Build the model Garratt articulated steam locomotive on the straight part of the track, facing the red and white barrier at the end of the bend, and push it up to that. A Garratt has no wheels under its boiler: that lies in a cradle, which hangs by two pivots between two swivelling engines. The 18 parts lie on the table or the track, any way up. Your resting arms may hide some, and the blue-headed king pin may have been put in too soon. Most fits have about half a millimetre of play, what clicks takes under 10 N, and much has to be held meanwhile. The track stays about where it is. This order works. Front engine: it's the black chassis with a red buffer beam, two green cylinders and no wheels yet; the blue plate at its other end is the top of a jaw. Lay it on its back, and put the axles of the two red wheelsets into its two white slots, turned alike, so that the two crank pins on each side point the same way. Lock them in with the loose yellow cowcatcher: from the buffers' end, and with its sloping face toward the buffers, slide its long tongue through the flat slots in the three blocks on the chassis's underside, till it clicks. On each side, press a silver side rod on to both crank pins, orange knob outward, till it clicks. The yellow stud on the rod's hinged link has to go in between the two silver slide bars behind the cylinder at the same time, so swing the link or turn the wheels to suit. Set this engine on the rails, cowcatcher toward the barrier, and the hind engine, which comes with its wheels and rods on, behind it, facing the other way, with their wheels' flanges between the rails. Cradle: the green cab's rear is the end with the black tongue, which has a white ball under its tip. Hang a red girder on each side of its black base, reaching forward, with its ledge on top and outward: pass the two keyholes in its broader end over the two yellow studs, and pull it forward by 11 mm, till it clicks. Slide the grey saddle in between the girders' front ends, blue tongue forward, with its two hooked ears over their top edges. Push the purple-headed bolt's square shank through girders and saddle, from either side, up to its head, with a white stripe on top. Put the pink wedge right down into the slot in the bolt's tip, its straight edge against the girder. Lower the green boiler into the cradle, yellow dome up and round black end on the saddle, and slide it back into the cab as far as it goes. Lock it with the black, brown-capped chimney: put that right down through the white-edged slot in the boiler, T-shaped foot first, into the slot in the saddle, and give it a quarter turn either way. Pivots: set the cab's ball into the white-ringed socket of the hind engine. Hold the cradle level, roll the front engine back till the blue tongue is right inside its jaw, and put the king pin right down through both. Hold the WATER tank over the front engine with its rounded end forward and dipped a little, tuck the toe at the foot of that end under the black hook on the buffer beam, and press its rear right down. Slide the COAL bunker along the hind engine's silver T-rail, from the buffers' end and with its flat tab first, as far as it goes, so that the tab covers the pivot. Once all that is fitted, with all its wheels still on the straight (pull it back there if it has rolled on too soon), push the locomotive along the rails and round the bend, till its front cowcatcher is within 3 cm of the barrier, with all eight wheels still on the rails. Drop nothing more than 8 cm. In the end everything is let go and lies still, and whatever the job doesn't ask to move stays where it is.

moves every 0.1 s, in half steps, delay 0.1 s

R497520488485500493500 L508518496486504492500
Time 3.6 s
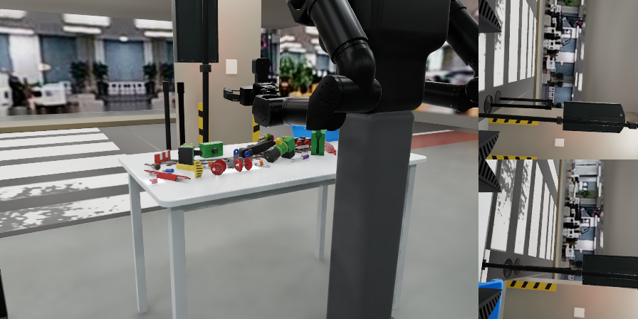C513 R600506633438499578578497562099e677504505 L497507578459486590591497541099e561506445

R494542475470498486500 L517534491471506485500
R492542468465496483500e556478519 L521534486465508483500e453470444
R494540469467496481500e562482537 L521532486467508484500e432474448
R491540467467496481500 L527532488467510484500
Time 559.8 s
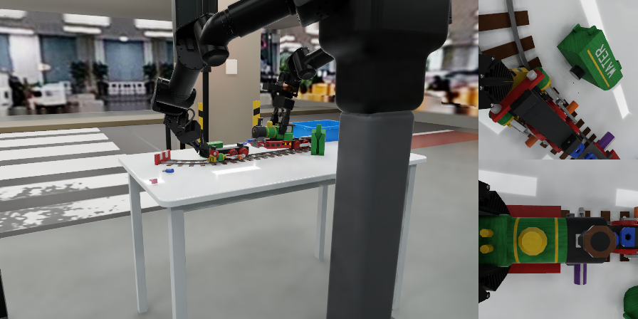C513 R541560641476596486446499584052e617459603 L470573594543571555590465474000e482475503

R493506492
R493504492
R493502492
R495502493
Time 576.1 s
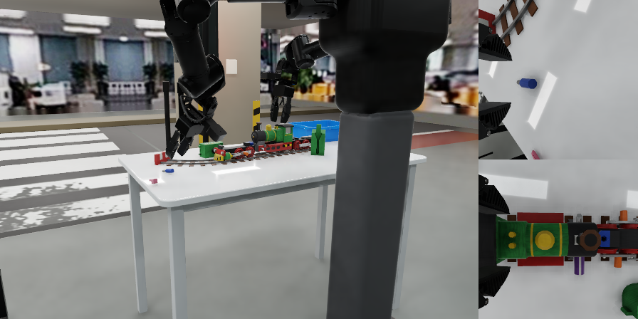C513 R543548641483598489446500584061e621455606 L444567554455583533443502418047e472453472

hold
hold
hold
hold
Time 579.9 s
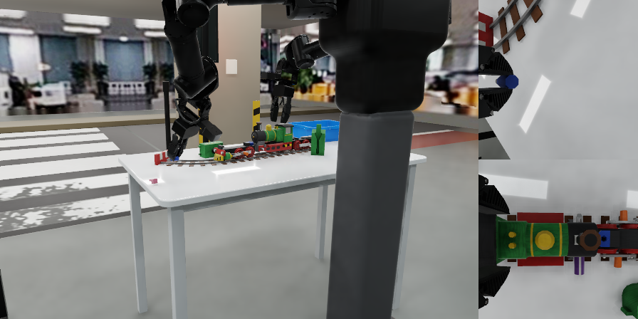C513 R543548641483598489446500584061e621455606 L443569563462586534447510416014e472454480

L556448555512484469490
L554448554512484469490
L557450553512484466490
L556448552511482468490
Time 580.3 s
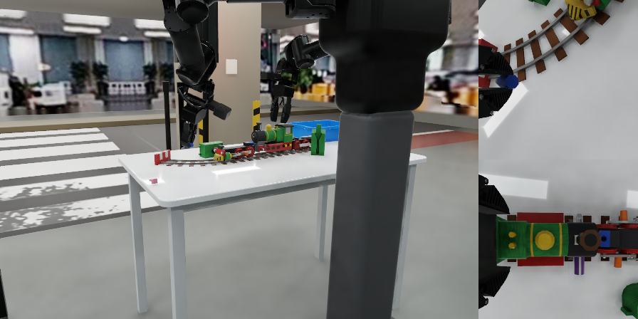C513 R543548641483598489446500584061e621455606 L455559573480591537463528411014e471451480

L553448552509482469490
L557450553508484468490
L552454550507484469490
L547458547503484471490
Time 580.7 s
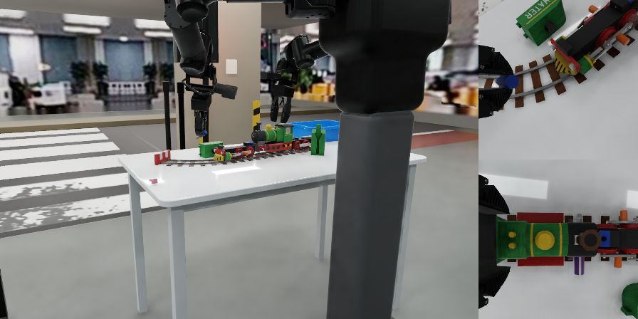C513 R543548641483598489446500584061e621455606 L467550583497591541484540410014e471450482

L529470531502490481490
L532480536503490480490
L547488540499484469490e501496537
L532492531499490482490e501494531
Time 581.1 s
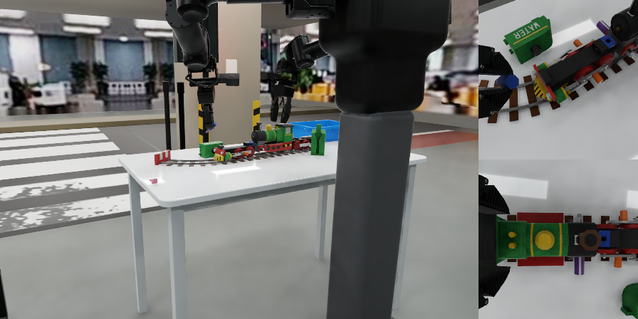C513 R543548641483598489446500584061e621455606 L476545590511590542501542409014e471450486

L526502528498490483490
L542512537497484472490
L535510530498492480490
L530512527495492481490
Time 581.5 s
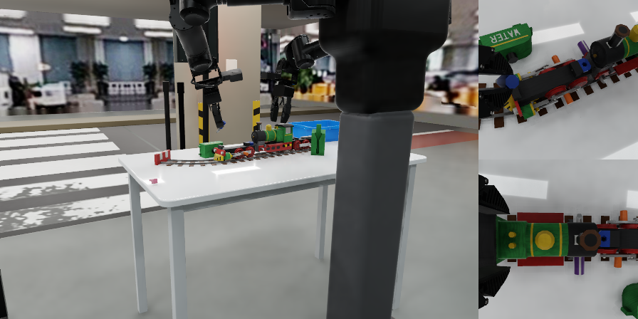C513 R543548641483598489446500584061e621455606 L484545597522588542516539409015e472451494

L542514537493486471490
L534510527495492481490
L530512527494490482490
L544514538491486473490
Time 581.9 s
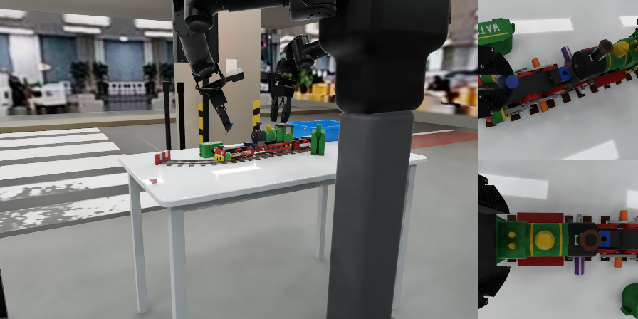C513 R543548641483598489446500584061e621455606 L492547604534585541531531410015e474455502

L536512529493492479490
L530512527492490481490
L538512536490486474490
L536510529493494479490
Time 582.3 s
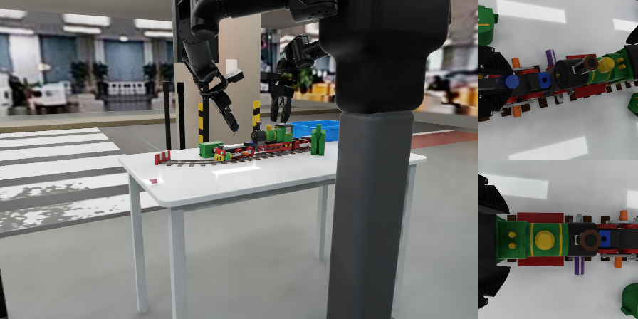C513 R543548641483598489446500584061e621455606 L499549610544581539541520411015e477459509

L524512522495494483490
L522510523494490482490
L532510523493492484490
L521508519494494488490
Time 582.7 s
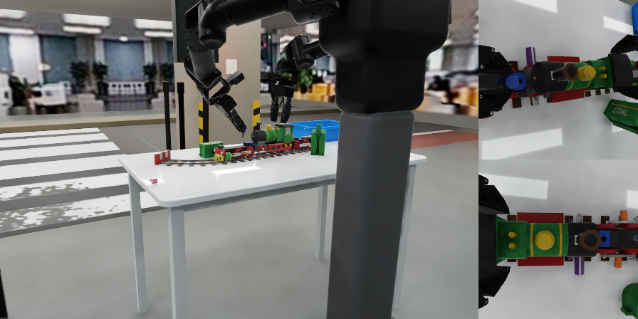C513 R543548641483598489446500584061e621455606 L506551615553576538548510413015e482464515

L514506514498496490490
L511504512499496492490
L512504510498496493490
L512502510498498493490
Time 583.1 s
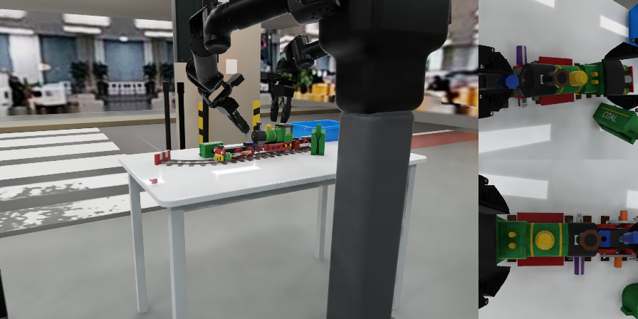C513 R543548641483598489446500584061e621455606 L509552618557573538552505414015e485466519

L511502509496498492490
L506502505
L506502505
L508502506498498496490
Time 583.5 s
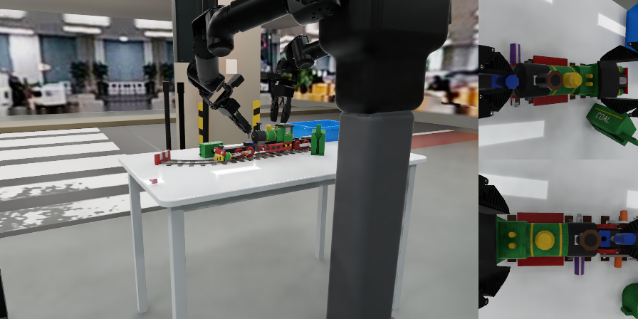C513 R543548641483598489446500584061e621455606 L511553620559571538553501415015e487468521

L506502505
hold
hold
hold
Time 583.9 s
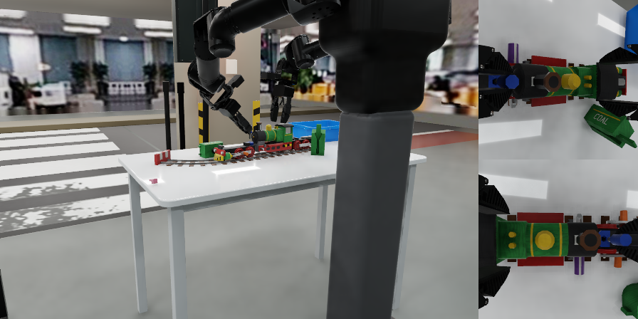C513 R543548641483598489446500584061e621455606 L512553621560571538554500416015e487469522

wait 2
L501504498
L501510498
L501516498499500502490
L500516497
L498510499
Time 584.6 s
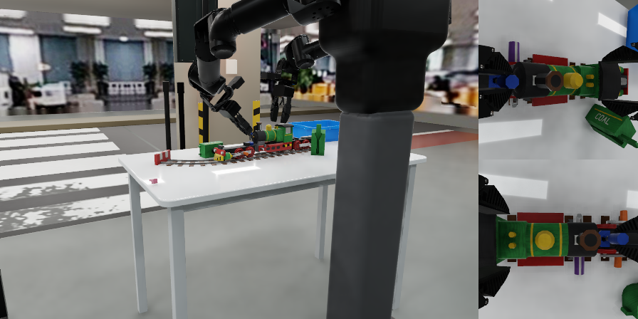C513 R543548641483598489446500584061e621455606 L512555621560571538553499415015e488470522

L497506498
L498506499
L501508498
L501510498
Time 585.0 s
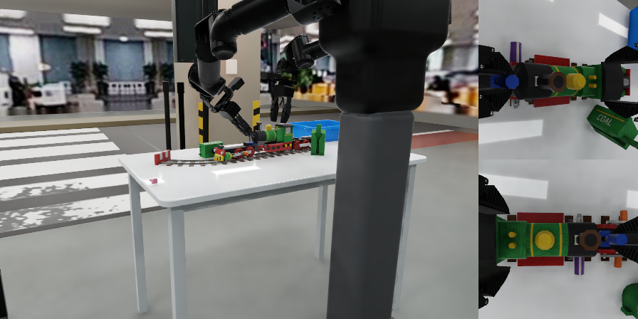C513 R543548641483598489446500584061e621455606 L512556621560571538554500416015e489470523

L501510498
L498512499
L498512499
L500510497
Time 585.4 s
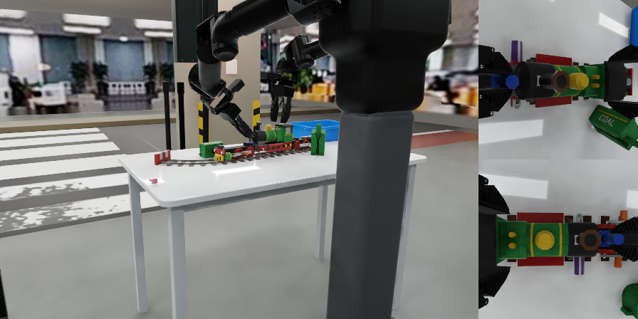C513 R543548641483598489446500584061e621455606 L512558621560571538554500416015e489471523

L500510497
L498508499
L500504497
hold
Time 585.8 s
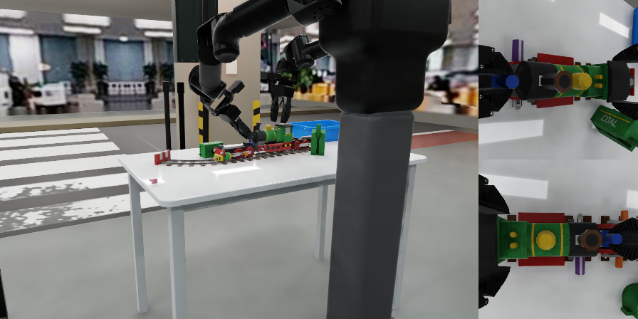C513 R543548641483598489446500584061e621455606 L512559620560571538554500416015e490472524

hold
hold
hold
L498506499
L498512499
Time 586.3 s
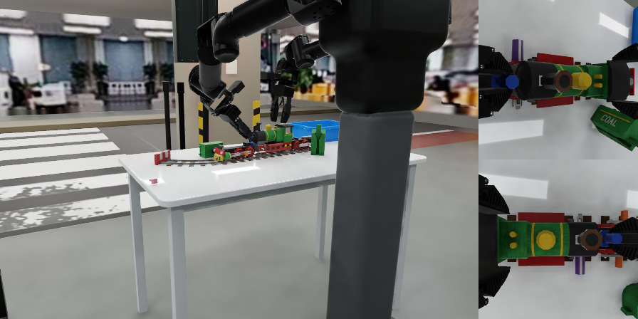C513 R543548641483598489446500584061e621455606 L512559620560571538554500416015e490472524

L497516498
L498518496
L498518496
L498512499
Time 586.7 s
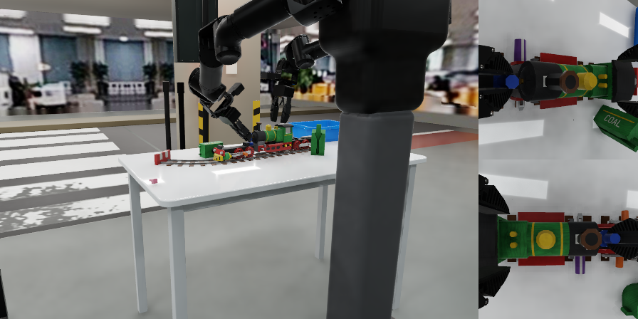C513 R543548641483598489446500584061e621455606 L512561620560571538553500415015e492474524

L498510499
L498508499
L500506500
L500504500
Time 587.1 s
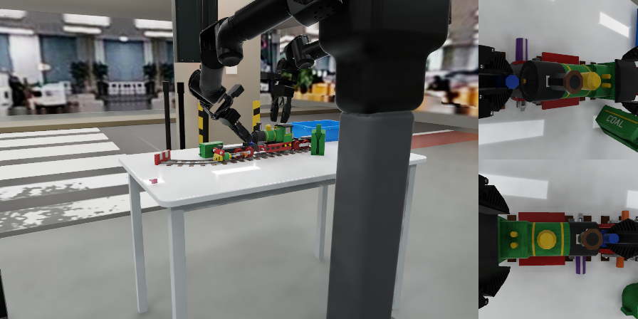C513 R543548641483598489446500584061e621455606 L512563620560571537553500415015e493475525

L500504497
L498504496
L500504497
L498504499
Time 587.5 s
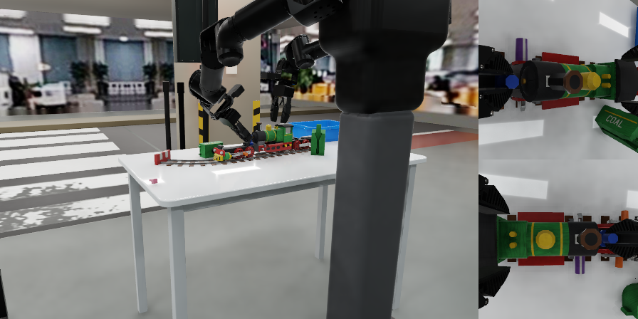C513 R543548641483598489446500584061e621455606 L512563620560571538553500415015e493475525

L498504499
L498504499
L498504499
L498504499
L497504498
L497504498
L497504498
L497504498
L497504498
L498500499
L500498500
L500500500500500500514
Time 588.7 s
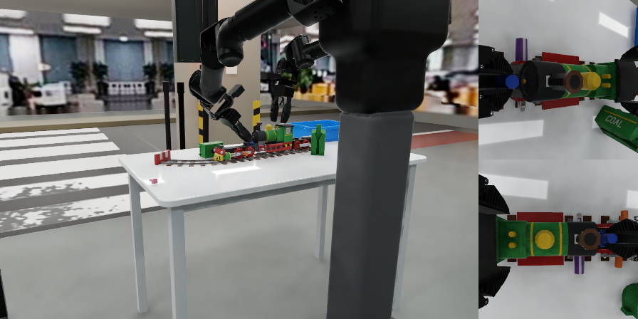C513 R543548641483598489446500584061e621455606 L512563620560571538553500415015e493475525

L500500500500500500510
L495492496500500500508
L491482495
L473462492503500500514
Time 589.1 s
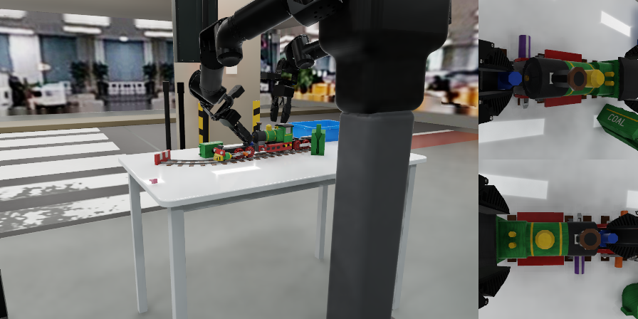C513 R543548641483598489446500584061e621455606 L512563619560571537554499416023e492474524

L466448485503500500514
L466448485503500500520
L476454488503502500514
L490472497501502498509
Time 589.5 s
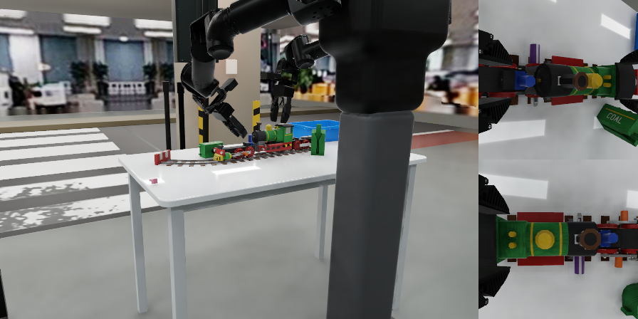C513 R543548641483598489446500584061e621455606 L505556615559571538554500416040e486470519

L496484505
L502492507
L502492507
L502490507
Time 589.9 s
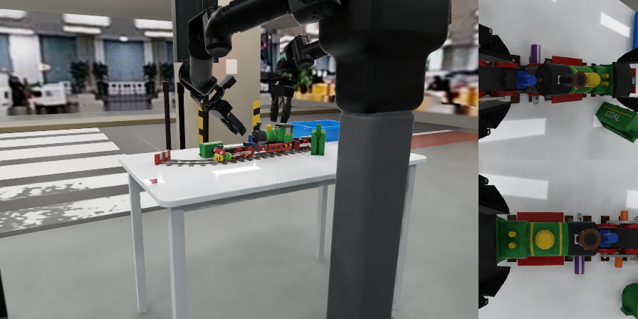C513 R543548641483598489446500584061e621455606 L504554614560571537554499416046e485469518

L502492504
L500494503
hold
hold
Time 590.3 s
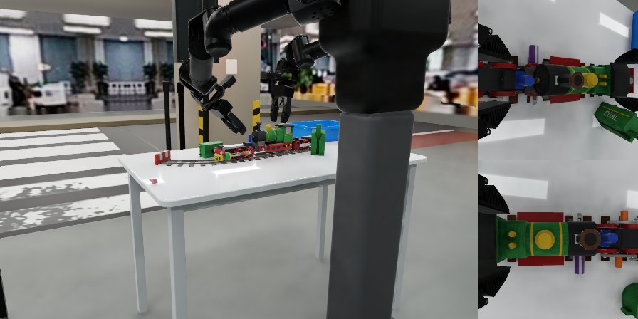C513 R543548641483598489446500584061e621455606 L504553615560571537553500415046e483467516

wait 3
L480504477493490502500
L462506454486482504500
L458508443483480505500
L467508445485482503500
L465508444483480502500
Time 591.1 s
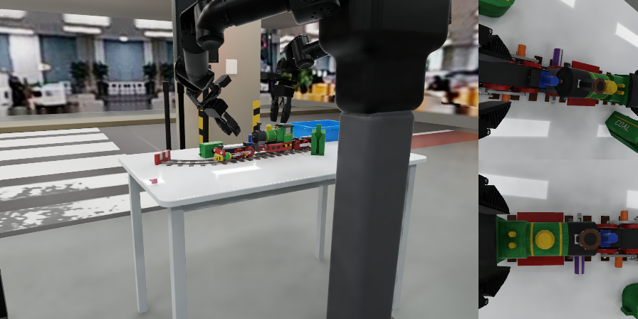C513 R543548641483598489446500584061e621455606 L497554607553575538564494423046e479464509

L461508446483480502500
L461508446485482503500
L461508443483480505500
L461508446483480505500
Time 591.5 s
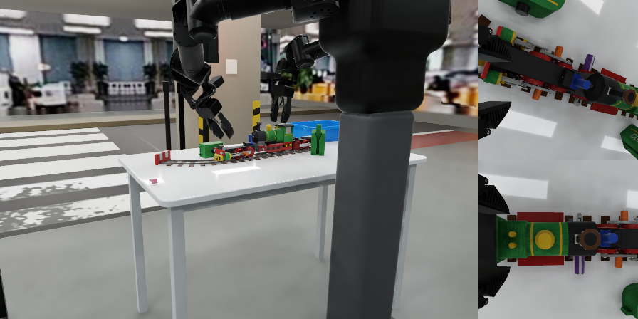C513 R543548641483598489446500584061e621455606 L488556595546581537575487435046e475460501

L463508447485480503500
L460510445482478503500
L458510443482480503500
L461506446485482503500
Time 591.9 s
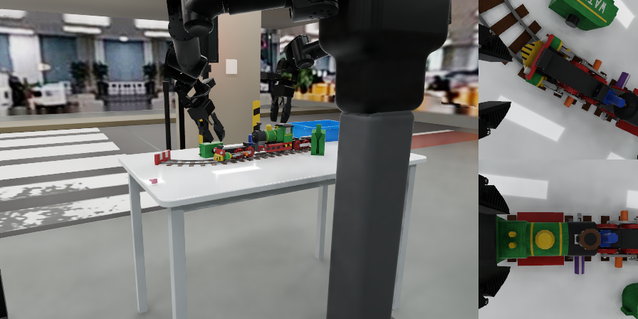C513 R543548641483598489446500584061e621455606 L479557584539586533584482449046e473457494

L457508442483480505500
L460510448483480505500
L462508449486480504500
L458508443486478504500
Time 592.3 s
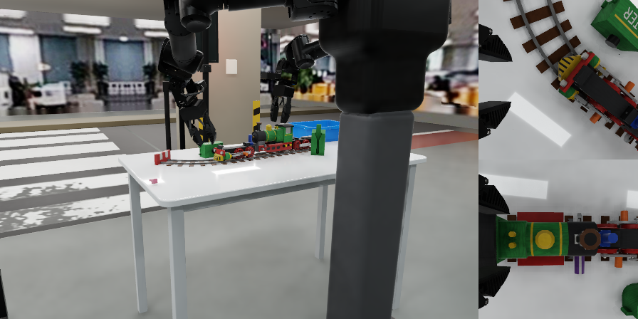C513 R543548641483598489446500584061e621455606 L470559573531591528592479466046e472454489

L462508449489480504500
L465508451491480505500
L460508445489476507500e498484473
L465506454492480507500e498486478
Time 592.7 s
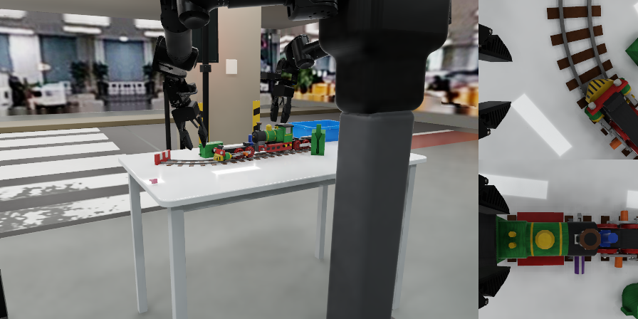C513 R543548641483598489446500584061e621455606 L463560563524594526596480481046e472453484

L463506453492480507500
L461508446491476505500
L466506453492482507500
L467506455492482507500
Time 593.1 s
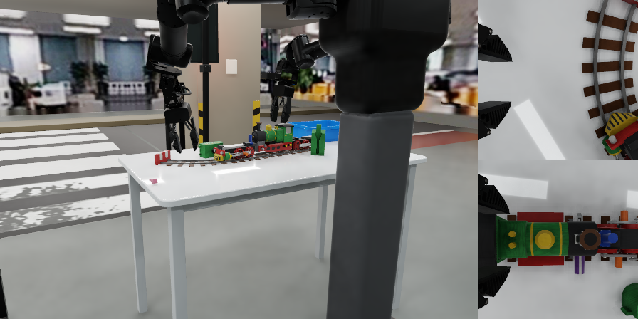C513 R543548641483598489446500584061e621455606 L454561552515596523599485499046e471451478

L463508447492476507500
L465508451493480505500
L464510448492480504500
L460510448491476505500
